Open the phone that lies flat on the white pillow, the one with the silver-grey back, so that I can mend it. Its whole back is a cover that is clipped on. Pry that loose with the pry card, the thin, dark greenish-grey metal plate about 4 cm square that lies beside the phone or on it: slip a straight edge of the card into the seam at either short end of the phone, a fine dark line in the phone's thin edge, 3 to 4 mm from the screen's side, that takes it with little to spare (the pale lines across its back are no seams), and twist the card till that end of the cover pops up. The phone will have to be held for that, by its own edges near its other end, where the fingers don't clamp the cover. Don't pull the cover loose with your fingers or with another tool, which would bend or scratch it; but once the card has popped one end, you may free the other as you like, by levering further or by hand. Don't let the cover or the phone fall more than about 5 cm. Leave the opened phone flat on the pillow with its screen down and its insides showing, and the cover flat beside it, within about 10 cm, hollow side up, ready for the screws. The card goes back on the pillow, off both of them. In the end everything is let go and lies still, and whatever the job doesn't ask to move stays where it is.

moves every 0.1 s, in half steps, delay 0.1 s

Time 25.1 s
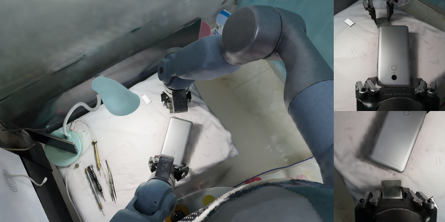C573 R509809348501600500401501489039e548652333 L506806306515586549596499473077e449704200

Re500500500 Le492498507
R493500512 L506500510496488500490
R493500512e499506497 L506500510497488501490e514506516
R497498510e501502498 L512500504e497500519
Re502500501 L498506495e481494519
R495500513 L499504506495488502490
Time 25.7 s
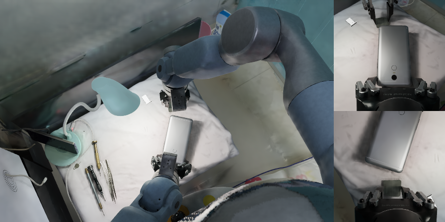C573 R508809349500600499401500489039e548653332 L507806307512587548598498479077e450704203

R494500515e499506497 L503502508495488502490e512504520
R496500512e501504498 L512500504e498498521
Re503502499 L499504497e483494520
R499500511 L501506507496486503490
R496498512e501504498 L503504506496486503490e513504523
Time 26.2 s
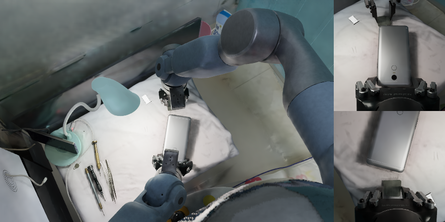C573 R507809350500600499401500489039e548654332 L507806308508588547599499486077e450704208

R493498517 L519502510494482499490
R495500509 L511510513492478503490
R498500508 L522510518491478500490
L521514507491482500490e531504536
Re515510501 L506510501494488499490e503496533
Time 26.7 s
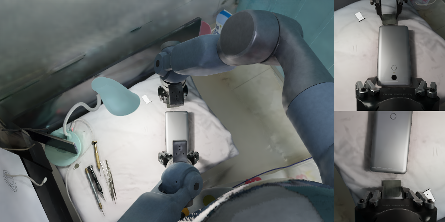C573 R507809353500600499401500489039e548655331 L511807312499591542600499504077e459707213

Re518510500 L502508505499496502490
L502510505499494502490
L509514500497494501490
L509512500497494501490e505496525
L505514498497494501490e502496526
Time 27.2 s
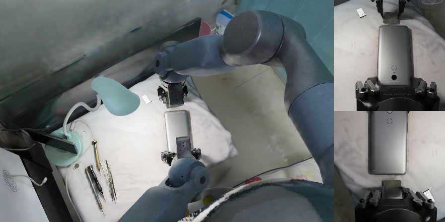C573 R506809352500600499401500490039e550656331 L513809313497591541599499511077e461706218

L504510505499496502490
Re518510500 L502508501
Re518510500 L500508496
L498508495
L497508494
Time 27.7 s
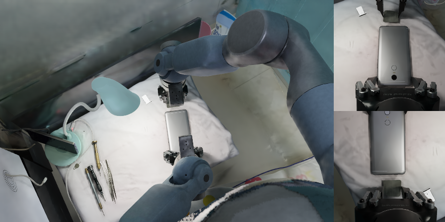C573 R507809353500600499401500490039e552657331 L514810314495591541599499513077e462706221

L497508494
L497506494
L497506494
L497508494
L497506494
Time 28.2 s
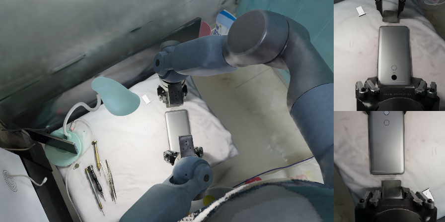C573 R506808353500600500401500489039e552657331 L514810314495591541599499513077e462706221

L497506494
L497506494
L497506494
L497506494
L497506494
R507502495 L497506494
R512504490 L497506494
R513504489 L497506494
R508502489 L497506494
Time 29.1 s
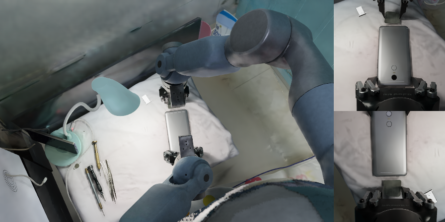C573 R508809352501600500401501490039e553657332 L514810314495591541599499513077e462706221

R506502492 L497506494
R502500492e515506501 L497506494
Re516508499 L497506494
R497500494 L497506494
R496502495 L497506494
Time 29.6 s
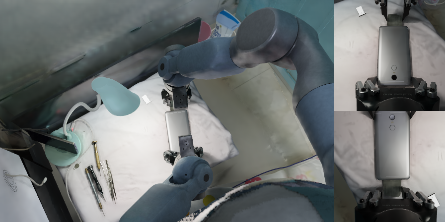C573 R509809350501600500401501489039e556657332 L514810314495591541599499513077e462706221

L497506494
L497506494
R498502499 L497506494
R500504500 L498506495
L498504495
R501502498 L498504495
Re513510498 L498504495
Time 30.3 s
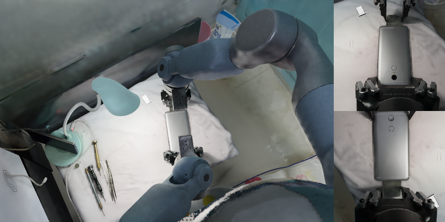C573 R509810350501600499401501489039e556658332 L514811314495591540599499514077e463706221

R499500497e514510499 L497502496
R501500494 L497502496
R501500494 L497502496
L497502496
L497502496
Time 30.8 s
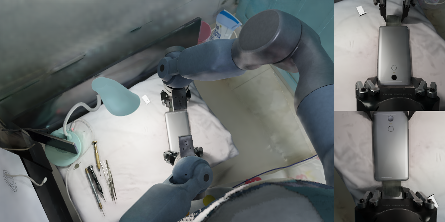C573 R509810349500600500401500490039e557659332 L514811314495591540599499514077e463706221

L497502496
L497502496
L497502496
L497502496
L497502496
L497502496
L497502496
L497502496
L497502496
L497502496
L497502496
L497502496
R500500500500502504490 L497502496
R500498500499502511490 L497502496
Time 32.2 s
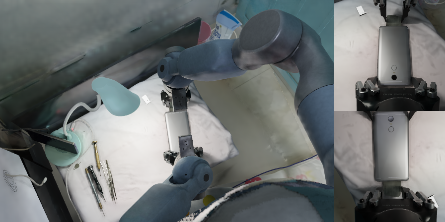C573 R509810349500600500401500490039e558659332 L514811314495591540599499514077e463706221

R500498500497500514490 L497502496
R500498500499500515490 L497502496
R500496500498500517490
R499496502497500519490
R501496503498500512490
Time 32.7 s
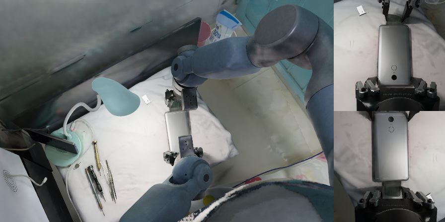C573 R509809349487599498401487490039e565658333 L514811314495592540599499514077e463706221

R501498503500502509490
R497498501501500507490e517504498
hold
hold
hold
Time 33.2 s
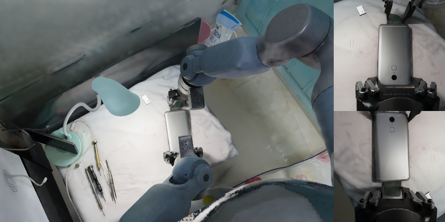C573 R509809349481598497402481490039e569658333 L514811314495592540599499514077e463706221

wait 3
R502498517501500489490
R510498532502498479490
R517496536506496480490
R525494534507498486490
R529498522504498488490
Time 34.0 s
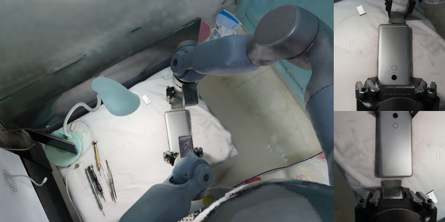C573 R512809352493600498401492488039e564658333 L514811314495592540599499514077e463706221

R518496516502498492490
R516496517504498493490
R516496517504498493490
R509496514
R504500514
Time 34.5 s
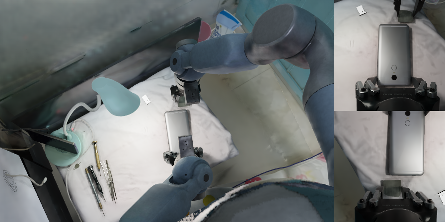C573 R516809354499600499401499486039e563658333 L514811314495592540599499514077e463706221

R504506514
R504510514
R506508510502500496490
R503504511
R503500508
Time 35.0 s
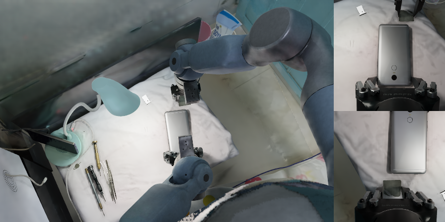C573 R517810355500600499401500486039e562659332 L514811314495592540599499514077e463706221

R505498507
R503498506
R503498508
R503498508
R502498505
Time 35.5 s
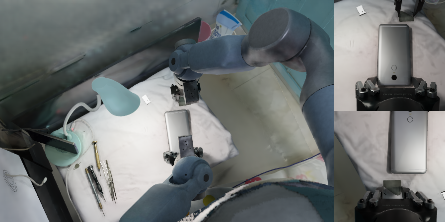C573 R517810355501600499401501486039e562659332 L514811314495592540599499514077e463706221

hold
hold
hold
hold
R500500500500500500540
R500500500500500500540
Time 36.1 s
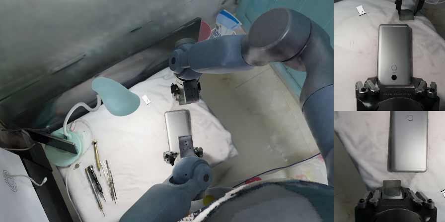C573 R517810356501600500401501486042e562659332 L514811314495592540599499514077e463706221

R500500500500500500540
R500500500500500500526
R500500500500500500513
R500500500500500500506
hold
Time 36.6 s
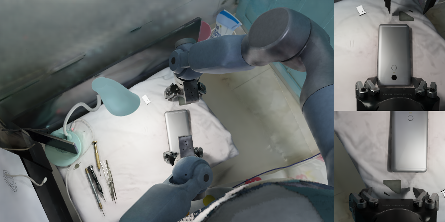C573 R517810356501600500401501486089e562659332 L514811314495592540599499514077e463706221

hold
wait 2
R493486496
R485472490497500501500
R466480475493500501500
R457498466491502500500
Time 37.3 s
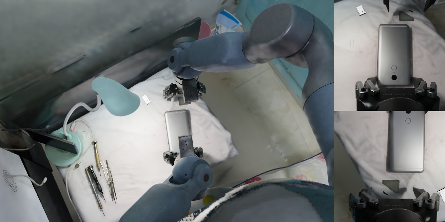C573 R516807354501600499401501486090e562657333 L514811314495592540599499514077e463706221

R457506466493502501500
R480508469
R494508472
R496510469e512516495
R497506480e512514495
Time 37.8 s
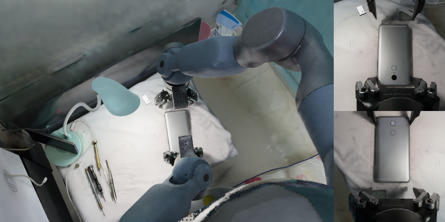C573 R510808347502600495401501487090e559658332 L514811314495592540599499514077e463706221

R498504483
R499504486
R500506482
R499506484
R501504485
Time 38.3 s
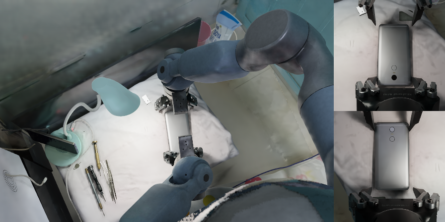C573 R509809344501600495401501488090e560660332 L514811314495592540599499514077e463706221

R501504485
R502504488
R501504489
R503502495
R502502496
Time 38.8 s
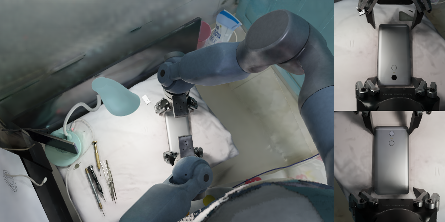C573 R509809342501600495401500488090e561660331 L514811314495592540599499514077e463706221

hold
hold
R501502498498500499465
R500502500500500500465
R497500501500500500474
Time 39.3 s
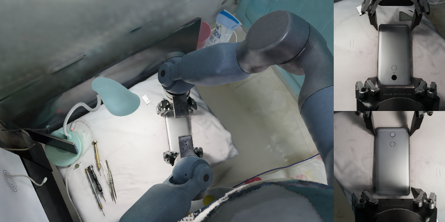C573 R510810341502600494401501487079e561660331 L514811314495592540599499514077e463706221

R498500499500500500481
R498500499500500500481
R498500499500500500481
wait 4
R500496500504500502490
R500490500506500501490
R498486499508500502490
R498484499511498501490
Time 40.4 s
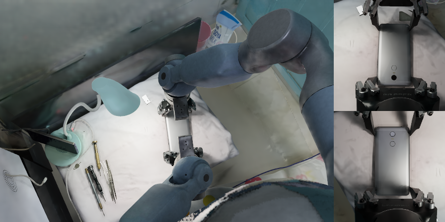C573 R510809341501600498401501488075e562660332 L514811314495592540599499514077e463706221

R499484497511498501490
R499482497511498501490
R499482497
R498480499
R500488500
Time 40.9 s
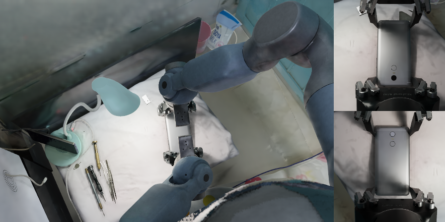C573 R510805341500600506401501487075e564657334 L514811314495592540599499514077e462706221

R501494503
hold
hold
L498502499500498500518
L498502499500498500518
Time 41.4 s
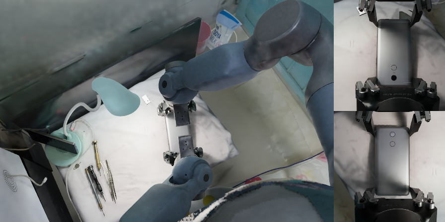C573 R510804341500600506401501487075e564656334 L513811314495592540599499514078e462706221

L501502498500500500515
L509498500499502497505
L511498501
L508498502
L506498501
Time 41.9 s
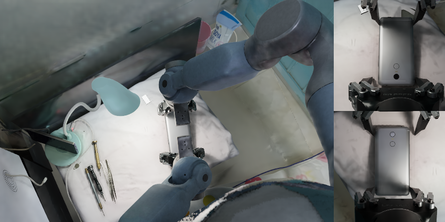C573 R510804341500600506401501487075e564655334 L512811313495592539599500514094e462706221

L505468498
L503438495502498496500
L506426505505498494500
L495428504511496483500
L480434494515492472500e416482449
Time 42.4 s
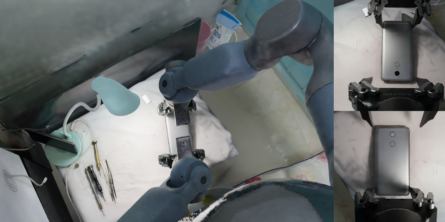C573 R510804341500600506401501487075e565655334 L512802310497592539599497515094e457705216

L465446486517488468500e411476437
L471450491519490469500
R499470493494498508490 L476456490516490470500
R499442488490496515490 L472460490515490472500
R499452497493498512490 L482468500512492481500
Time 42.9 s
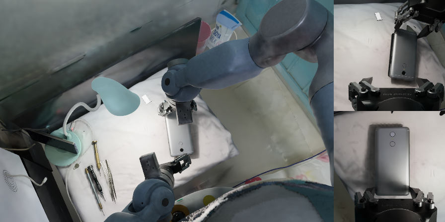C573 R510801340497600503401497486075e568653335 L504793304517585550593469521094e439700200

R492468485488496519490 L483470498510494481500
R494472477480492526490 L488460496514494469500
R506470485480494526490 L470462493514492469500
R499468484481494528490e567494492 L479462493514492469500
R497468480481494531490e565500489 L490462497514494469500
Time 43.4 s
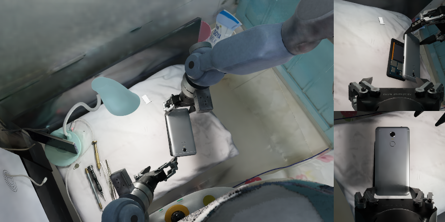C573 R510791337477597488405475482075e582646337 L500787300533573559581445522094e429693188

R502472483482496529490 L490466497512496468500
R502472483484494530490 L491466500512496468500
R502468488486496531490 L490470502511498470500e498490474
R506468489486498531490 L497470501511500470500e504496480
R504468488488498532490 L497472501510498469500
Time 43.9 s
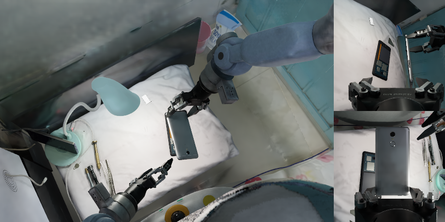C573 R509782331451583471418446483075e595646334 L500779298552554566560422517094e426688181

R505470491491500534490 L502474501510500469500
R505468491491500534490 L505474503511502467500
R506468489492502532490 L508474506511502467500
R504468493494504533490 L511474510511502470500
R505468491496504534490 L512472511511502470500
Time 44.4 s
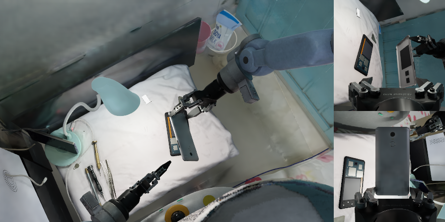C573 R509772328428560465440421488075e603649330 L502773296566530569533406510094e428689180

R505468494496504534490 L513474509510504469500
R505468494496504534490 L514474507510504469500
R505470494496504534490 L513474509510504469500
R505468491496502534490 L516476508510504469500
R504468493498502535490 L516476508510504469500
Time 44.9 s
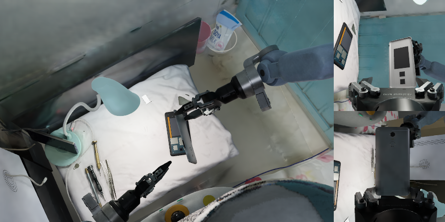C573 R509761325412532464469405493075e605656326 L506766295574503567503400501094e433695187

R503486499499504520490 L524474515510504469500
R503506499 L530474520510504469500
R498502504 L534478529508502481500
L531490532
L525486529
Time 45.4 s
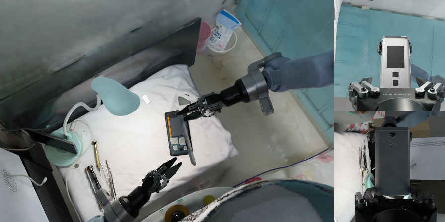C573 R510758324409520465480402495075e604660324 L513761298574482565480402496094e442701196

L522484527
L515482524504500497500
Re508506493 L511482522
Re511506492 L509486521
L510486519
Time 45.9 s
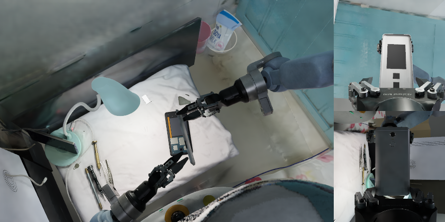C573 R509758324408520465480402494075e605661324 L517760301574482565479402496094e444702198

L509486521
L509484521
L511484522e497500519
L509486518e494498520
L508488511
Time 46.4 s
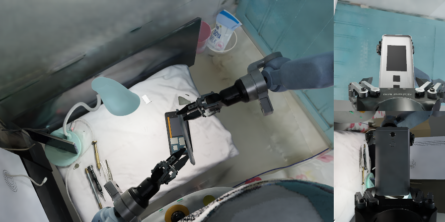C573 R509758324408520466480402494075e605661323 L519759304573482565479402496094e444702200

L504490509
L503490508
L502488510
L502488510
L503492508
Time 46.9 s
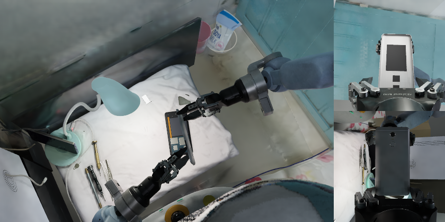C573 R509758324408520466480402494075e605661323 L520759304574481565479402496094e444702201

L502496505
L501496503
hold
hold
hold
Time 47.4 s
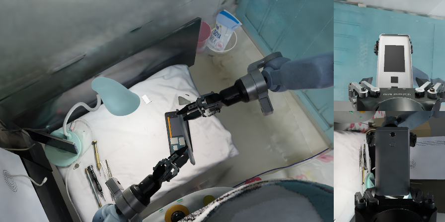C573 R509758324408521466480402494075e605661323 L520758305574481565479402495094e444702201

hold
L500500500502500501461
L500500500500500500461
L500500500500500500471
L500502500500500500480
L500502500500500500480
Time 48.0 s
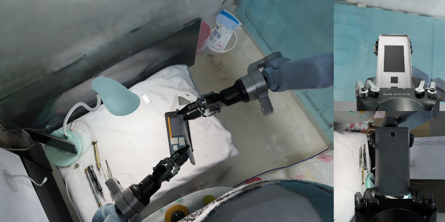C573 R509758324408521466480402494075e605661323 L520758305574481565479402494077e444702201

L500502500500500500480
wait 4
R500500500500500500525
R500500500500500500525
R500500500500500500521
R500500500500500500507
hold
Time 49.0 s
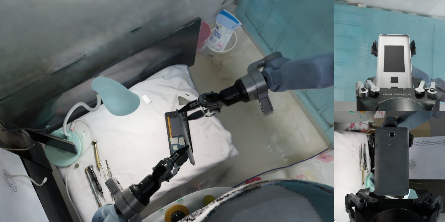C573 R509758324408521466480402494098e606661323 L520758305574481565479402495077e444702201

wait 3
R528496510503500495500
R556494523506500489500
R552494525506500489500
R535498519509498482500 L494512499497498514490
R531502519514498473500 L485524499495496531490
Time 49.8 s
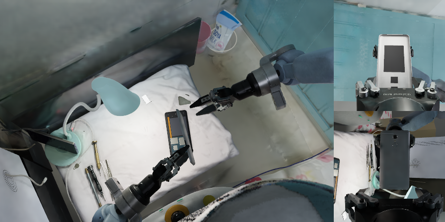C573 R518758328410529466473404491098e611655323 L520759305574483565482402495077e443702201

R533496524517500473500 L477524497496494534490
R527496517514500473500 L483520498494496533490
R525496513514500473500 L488520498494496533490
R526496516515498472500 L483518498496496534490
R512494507508498484500 L486520497496496534490
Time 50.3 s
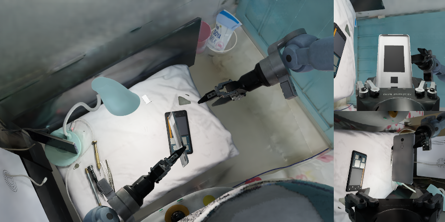C573 R528760334422557473448418478098e621642322 L514767305572511568514401501077e435697192

R496492498e510496494 L485520499496496534490
R500500496e505504496 L485520499494496533490
L483522498494496533490
L484522501496498534490
L486524501493500535490
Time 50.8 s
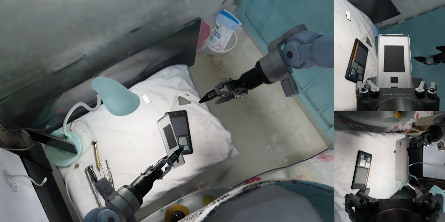C573 R529759334425560474445420475098e623639321 L509775305561537570545411508077e430693187

L486526501493500535490
L483522507494500533490e504504500
L483526507491500534490e509508505
L484528510491500534490
L485526512492504532490
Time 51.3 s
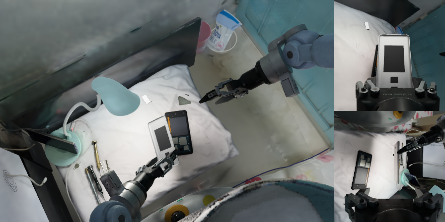C573 R529759334425560474445420476098e624639321 L503783306544561566572432515077e430693188

L484530514489504533490
L482532518489504533490
L486530518488506532490
L478536516487506534490
Re492494507 L478536520487506534490
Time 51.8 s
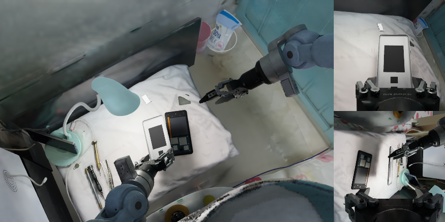C573 R529759334425560474445420475098e623639321 L497792309525578557589459518077e433696197

Re492494507 L476540519485506533490
L475538521485508533490e538520552
L474540520486508531490e538518552
L479538518488504527490
L480530512492502520490
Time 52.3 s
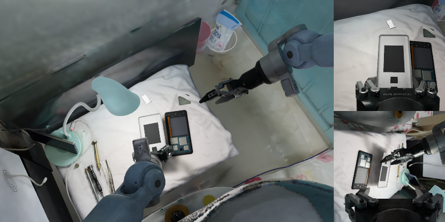C573 R529759334425560474445420475098e623638322 L491801314503589545598488516077e441701210

L491526504493502512490
L488526501495502509490e501496528
L495524502497502505490e499494529
L492516503
L497512501
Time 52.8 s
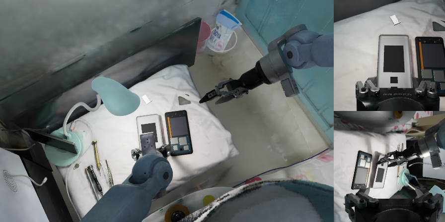C573 R529759334425560474445420475098e623638322 L489807315496591541599498514077e444701218

L500512500
L500514500
L500514500e499496515
L500514500e498496517
L499510502
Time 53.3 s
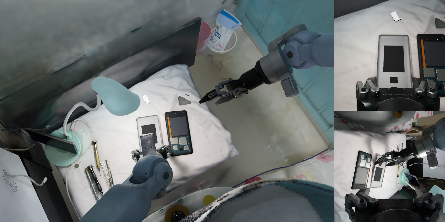C573 R529759334425560474445420475098e623638322 L489810315496591541599498515077e444701219

L498506499
Re493496505 L497506496
Re493496505 L497506496
L497506496
L498506495
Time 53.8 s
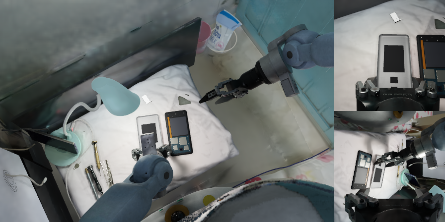C573 R529759334425560474445420475098e622637323 L489810316496591542599498514077e444701220

L498504495
L497504496
L499504497
L500504496
L498504495
L497504496
L497504496
L500504496
L500504496499500502514
